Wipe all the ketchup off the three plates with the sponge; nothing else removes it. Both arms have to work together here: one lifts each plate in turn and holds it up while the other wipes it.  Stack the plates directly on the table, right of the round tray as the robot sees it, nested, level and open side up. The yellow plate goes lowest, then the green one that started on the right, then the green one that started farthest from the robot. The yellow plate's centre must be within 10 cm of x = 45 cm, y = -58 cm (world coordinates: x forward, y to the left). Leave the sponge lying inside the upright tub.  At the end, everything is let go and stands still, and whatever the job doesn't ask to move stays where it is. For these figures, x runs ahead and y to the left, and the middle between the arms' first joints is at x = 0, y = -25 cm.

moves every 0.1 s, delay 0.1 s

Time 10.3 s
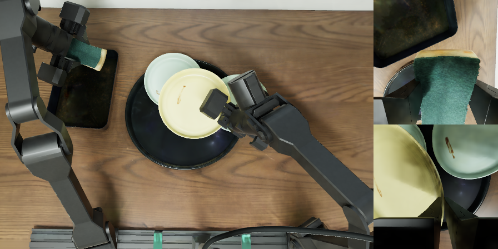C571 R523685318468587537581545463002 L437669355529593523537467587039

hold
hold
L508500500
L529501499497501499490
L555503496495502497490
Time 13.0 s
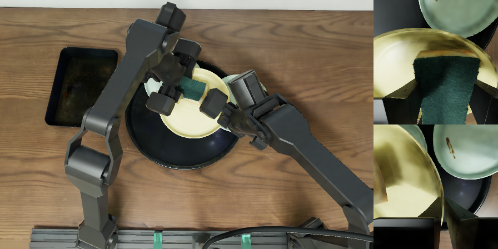C571 R523685318468587538581546463002 L501681336535594499543485589039

L505503498
L511502495
L514501493
L514501492
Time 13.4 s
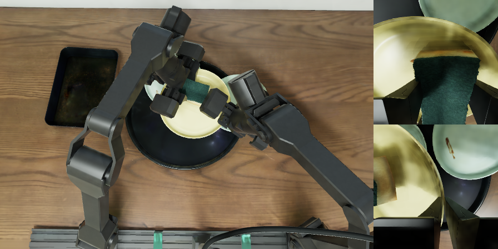C571 R523685318468587538581546462002 L504682335535594499543485589039

L513501493
L502502496
L490502500501500499490
L484502502502500499490
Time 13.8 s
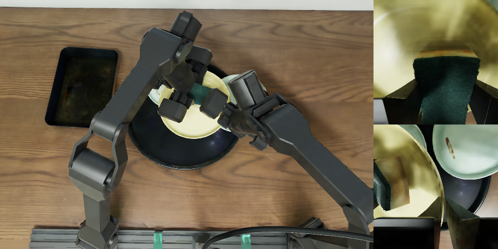C571 R523685318468587538581546463002 L507682333535594499543485589039

L484501503503500499490
L485502502503500499490
L490501502
L501501497
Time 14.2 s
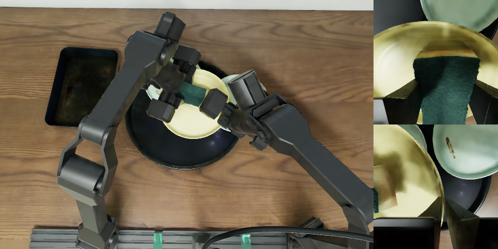C571 R523685318468587538581546463002 L501682334537593503543480588039

L509501492502500499490
L512502490
L511502490503500499490
L511501490
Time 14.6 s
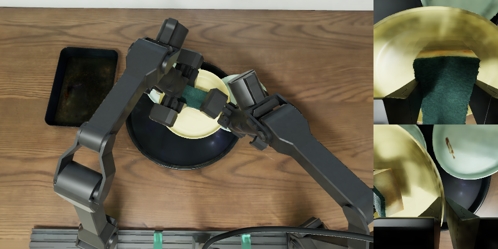C571 R523685318468587538581545462002 L503683331538592506543477587039

L508501493502500499490
L498501499
L489501504
L485501505
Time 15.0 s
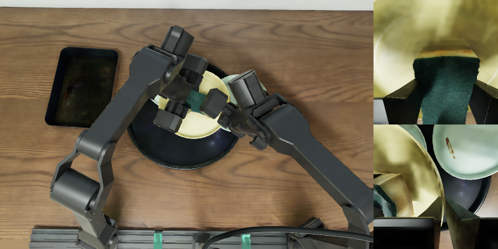C571 R523685318468587538581546463002 L505683329539592508542475587039

L485501505
L486501505
L491493502
L496486499
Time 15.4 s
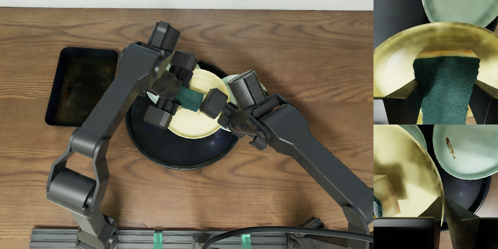C571 R523685318468587538581546463002 L499683331539592508542475587039

L496478496498500501490
L493472496497500501490
L492473498496500501490
L491480499496500502490
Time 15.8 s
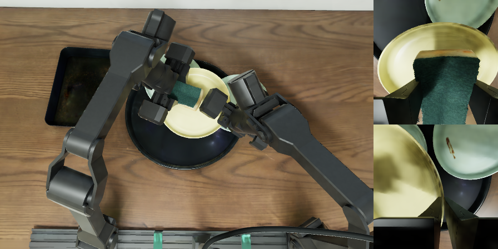C571 R523685318468587538581546463002 L497673330538592505542478588039

L495490500
L498497500
hold
hold
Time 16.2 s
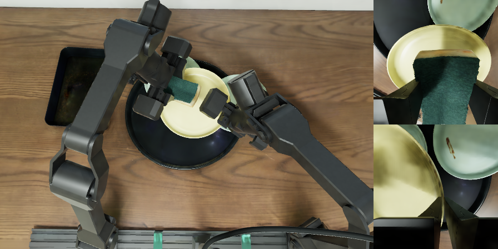C571 R523685318468587538581546463002 L496669330537593503543480588039

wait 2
R503500502500501500499
R511504509499503499499
R523508518498506499499
R534512526497508499499
R545515531496510500499
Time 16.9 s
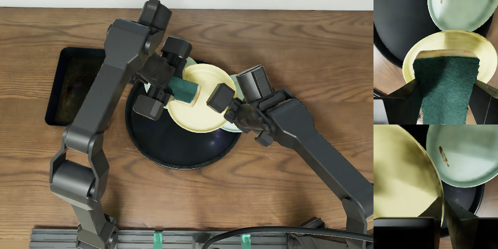C571 R529687323471588538579544457002 L496670330537593503543481588039

R556517533496512501499
R565519531495513501499
R573521527495514502499
R577522521495515503499
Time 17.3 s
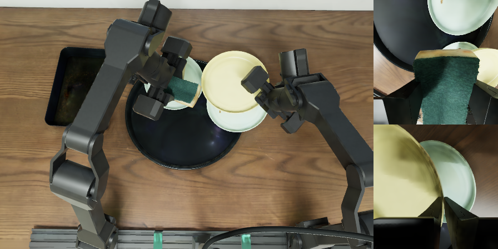C571 R553694335476590537569542441002 L496670330537593503543481588039

R578522514496515503499
R577521507497514504499
R572520500498513504499
R564517495499512504499
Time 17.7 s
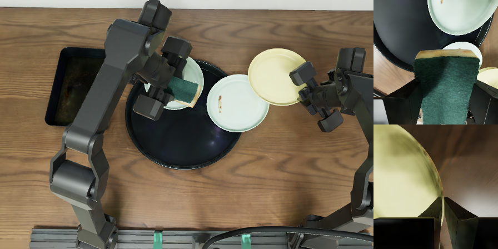C571 R583703340479591536553542426002 L496670330537593503543481588039

R553514493499510503499
R539511493499507503499
R523507495500504502499
R509503498
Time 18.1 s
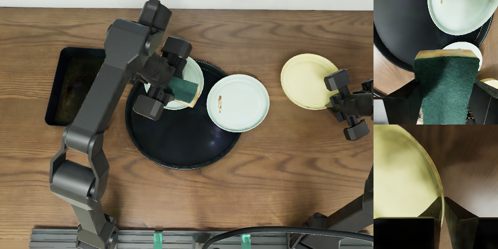C571 R603708337480590538541543420002 L496670330537593503543481588039

hold
hold
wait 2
R500506500499499499499
R500512500
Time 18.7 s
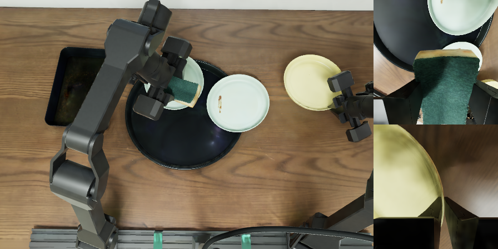C571 R604709337480590538541543419002 L496670330537593503543481588039

R500515499
R500513499499499499499
R500513499
R500514500
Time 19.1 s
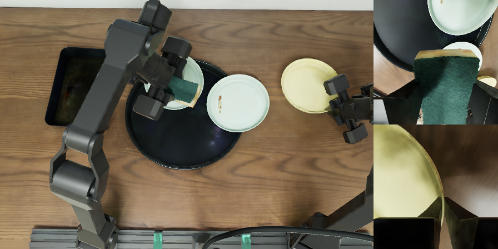C571 R604714337480591537542542420002 L496670330537593503543481588039

R500516500
R501515500
R501510499
R500506499
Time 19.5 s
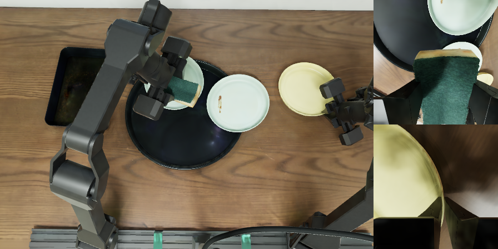C571 R604720337480591537543542420002 L496670330537593503543481588039

R499502501500500501514
R498500503500500500510
R501492499500500500509
R503485495500500500495
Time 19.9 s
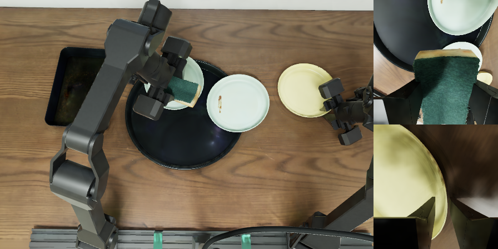C571 R603720337480591537543542420012 L496670330537593503543481588039

R500478494500500500521
R494475496500500500516
R486475498500496499508
R482476499499492497500
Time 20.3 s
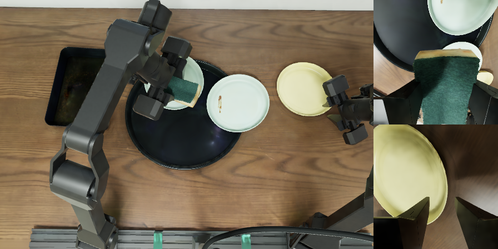C571 R602711336480591537543542420029 L496670330537593503543481588039

R488487499499494498500
R496496499
R502501499
hold
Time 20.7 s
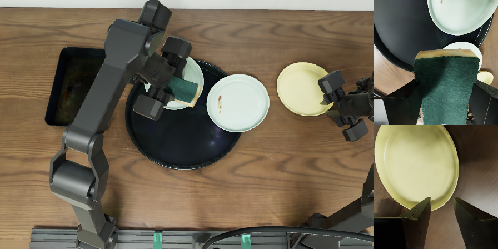C571 R598707336479591535550541423028 L496670330537593503543481588039

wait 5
R490500501499496499500
R467497502498486496500
R439494501497475492500
R422492495497468490500
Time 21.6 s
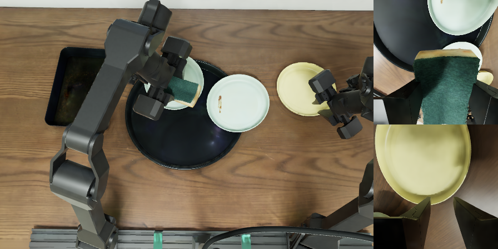C571 R590706336478593530560537429028 L496670330537593503543481588039

R421491488497467489500
R434492484498471490500
R457494488499481494500
R483497495500492498500
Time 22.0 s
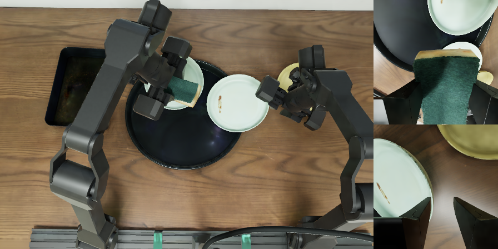C571 R562703331481596518588525459028 L496670330537593503543481588039

R497499499
hold
hold
hold
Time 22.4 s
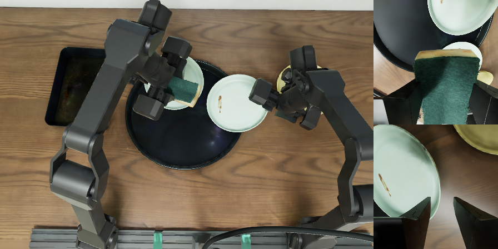C571 R560703331481597517590524463028 L496670330537593503543481588039

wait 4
R499506501501500498500
R498512502502500497500
R498514504503500497500
R498514503
R498514503
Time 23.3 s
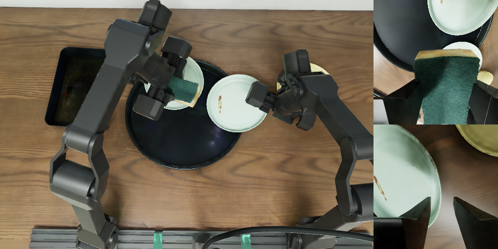C571 R559707332484597520591523464028 L496670330537593503543481588039

R498515503
R498510502
R499505502
R499504501
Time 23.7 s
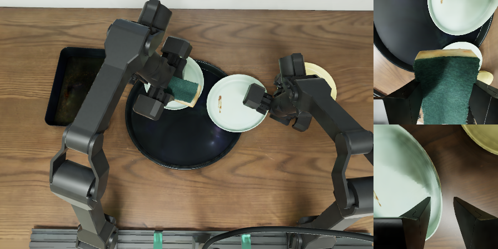C571 R558711332484597520591523464028 L496670330537593503543481588039

R500503500500500500473
R500501500500500500473
R500500500500500500487
hold
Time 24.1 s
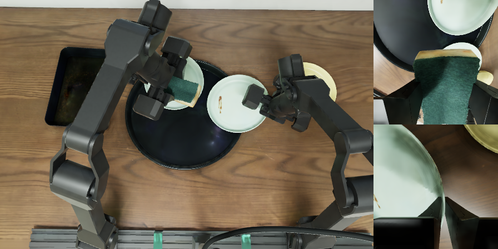C571 R558712332484597520591523465002 L496670330537593503543481588039

hold
hold
R498493499
R495488498
R482475493502502503499
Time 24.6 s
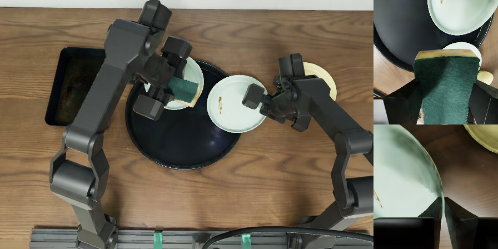C571 R557711332484597520591522465002 L496670330537593503543481588039

R470465487504503506499
R463462483506504508499
R462465482506504509499
R460468481507504509499
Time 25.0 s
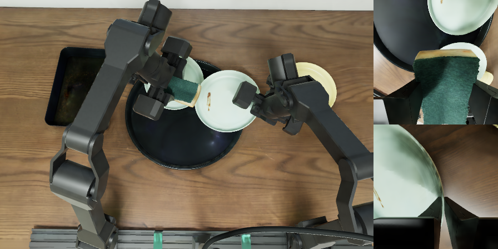C571 R546698327478594527587531462002 L496670330537593503543481588039

R460468482507504509499
R466474484506504508499
R473479488505503506499
R486490493503502503499
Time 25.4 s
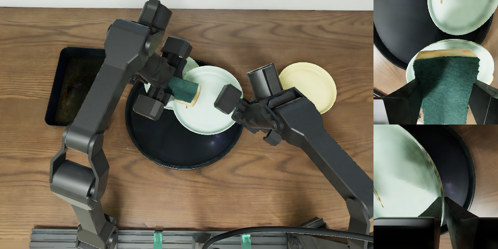C571 R531686321469588536581544461002 L496670330537593503543481588039

R495496497
hold
hold
hold
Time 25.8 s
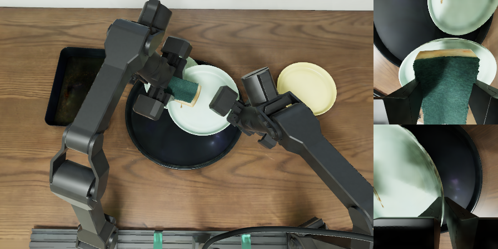C571 R529685320468587538580546461002 L496670330537593503543481588039

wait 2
L503505499501498498490
L507509499502496497490
L508512499502495496490
L507509499502496497490
L505510499502497497490
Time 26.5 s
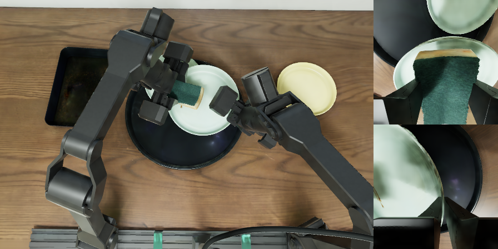C571 R529685320468587538580546461002 L498673330540592507538477590039

L505512500502498498490
L504514501501497498490
L505513501501497498490
L504513501501497497490
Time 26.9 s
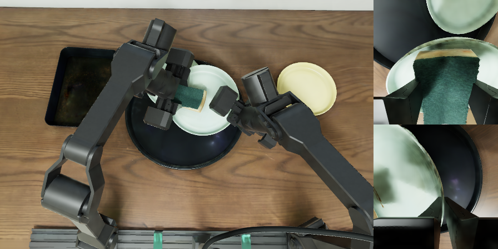C571 R529685320468587538580546461002 L500678330542590510534474591039

L504513501501497498490
L503509501
L501505501
L506502499
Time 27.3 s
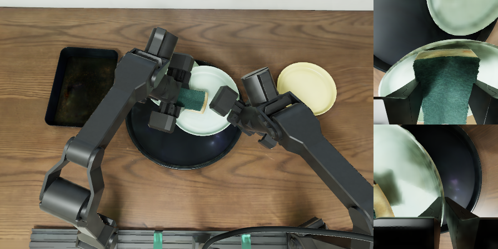C571 R529685320469587539580546461002 L501683330544589513530473591039

L511501497
L514500496
L515500496
L515500497
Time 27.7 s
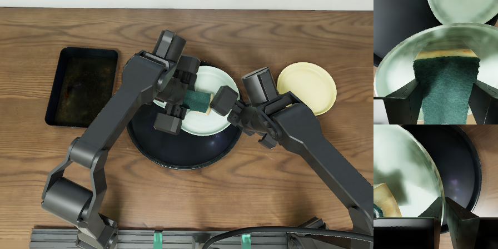C571 R529685320469587539580546461002 L505683329543589513530472591039

L510500497
L499500502
L490500507498500500490
L487499509498500500490
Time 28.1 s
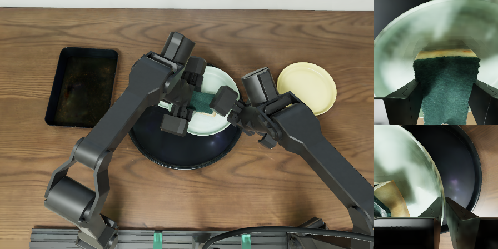C571 R529685320469587539580546461002 L508683329544589512530473591039

L487500508497500501490
L488500508497500501490
L490500507
L500499504498500501490
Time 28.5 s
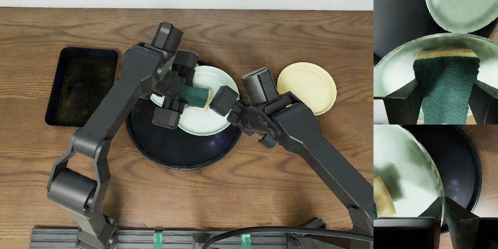C571 R529685320469587539580546461002 L503683332543590509530476592039

L510499501498500501490
L515498499497501501490
L515499499497500501490
L514498500497500501490
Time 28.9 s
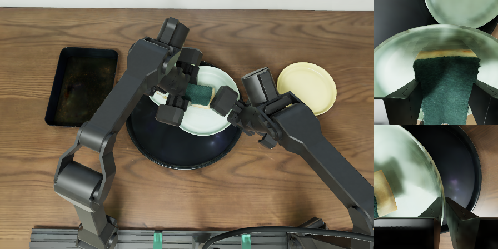C571 R529685320469587539580546461002 L506682333542591506531480593039

L511499500
L499500502
L490501504
L486501506
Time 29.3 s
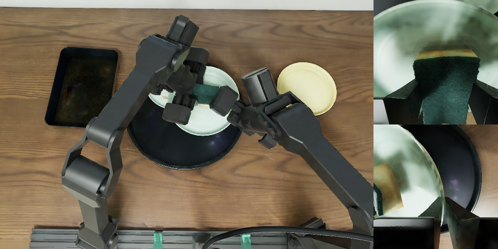C571 R529685320469587539580546461002 L509682333542591504531482593039

L486501506
L486500506
L489501504
L495493500
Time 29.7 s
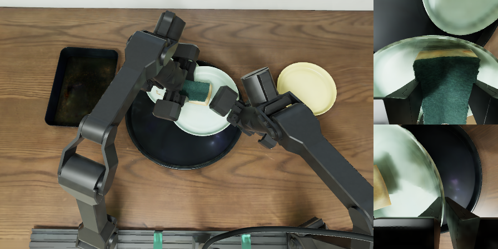C571 R529685320469587539580546461002 L503682335542591503531482593039

L497487498
L497478495502500500490
L497471494503500500490
L498473495504500499490
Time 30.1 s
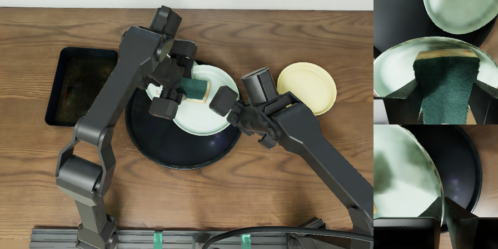C571 R529685320469587539580546461002 L502676334542591504531481593039

L498478496504500499490
L499489497
L499496499
hold
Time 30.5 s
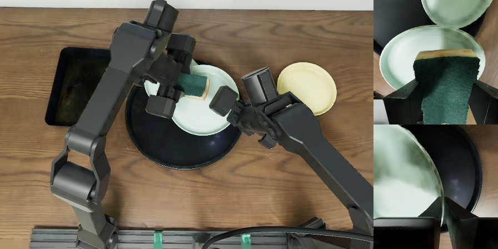C571 R529685320469587539580546461002 L501669333543590508531477592039

hold
R503501503
R511504510499503500499
R524509519497506499499
R536514527496509498499
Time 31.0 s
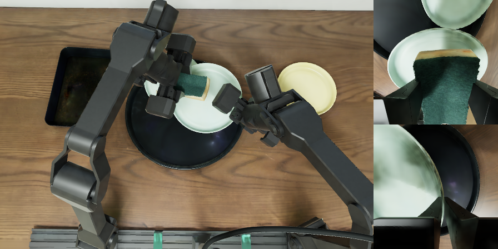C571 R532686322470587538579545458002 L501669333543590508531477592039

R547518531496511498499
R558521532495513499499
R567524530494514500499
R573525525494515501499
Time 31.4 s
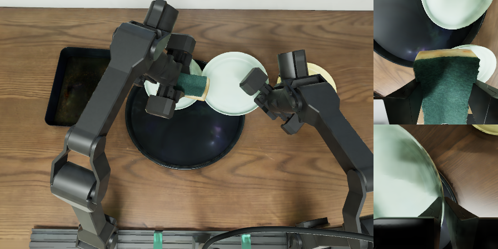C571 R552693334478590537571541443002 L501669333542590508531477592039

R576527518494515501499
R577527511495515502499
R574526504496514502499
R566523499496512502499
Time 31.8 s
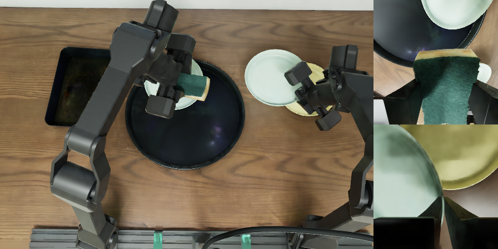C571 R582704340483593534557537426002 L501669333542590508531477592039

R554520495497510502499
R541515494498508502499
R525510495499505502499
R510503498
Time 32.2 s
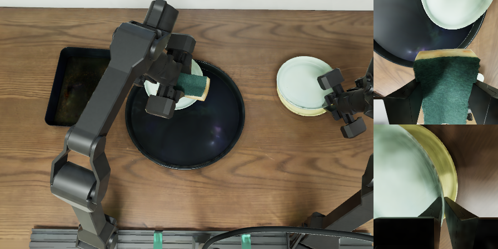C571 R602711339485593532545536418002 L501669333542590508531477592039

hold
hold
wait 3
R499505500
R500508500499499500499
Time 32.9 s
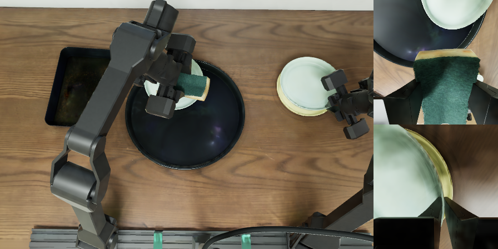C571 R603712338484593533544536418002 L501669333542590508531477592039

R500510500
R500509500
R501507499
R501505499
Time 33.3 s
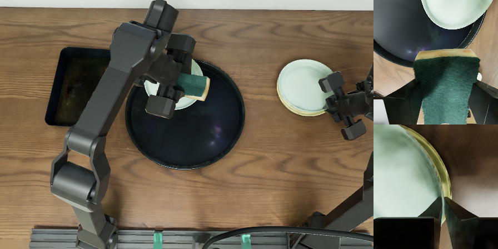C571 R603715338484593532545536418002 L501669333542590508531477592039

R500503500500500500523
R500501500500500499523
R500500500500500499518
hold
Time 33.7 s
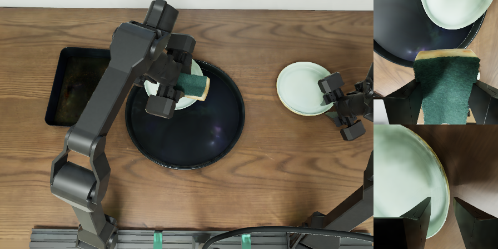C571 R603716338484593532545535418025 L501669333542590508531477592039

hold
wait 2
R497489500500500500505
R493478501500500500505
R490477503501496500500
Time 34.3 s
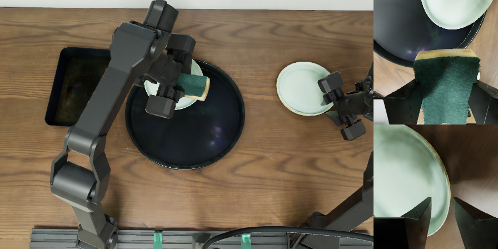C571 R602713338484594532545535418027 L501669333542590508531477592039

R489483504501491500500
R489489503501489500500
R491490504501490500500
R495495502501494500500
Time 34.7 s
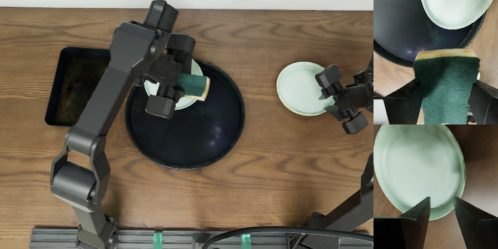C571 R598707340481593531554537424028 L501669333542590508531477592039

R499497501
hold
hold
hold
